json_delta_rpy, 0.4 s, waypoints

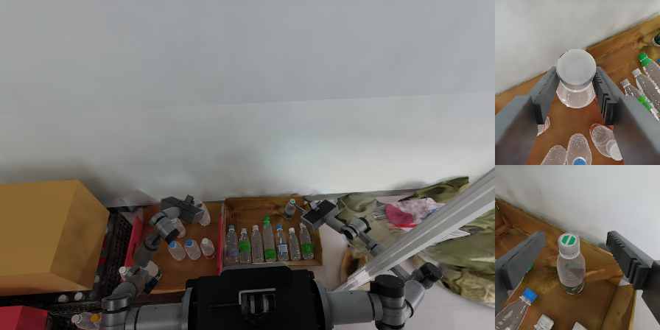R 520 -279 223, 74 46 -49, 53 -85 0, 55. L 481 215 351, 55 -31 -78, -49 -87 1, 28. Camera -85 27 1486, 56 -4 -83, -7 -100 0

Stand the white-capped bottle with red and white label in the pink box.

{"left": {"position": {"x": -5.5, "y": 62.8, "z": -86.7}, "rotation": {"roll": 0.1, "pitch": -0.2, "yaw": 3.8}, "grip": 0.00}}
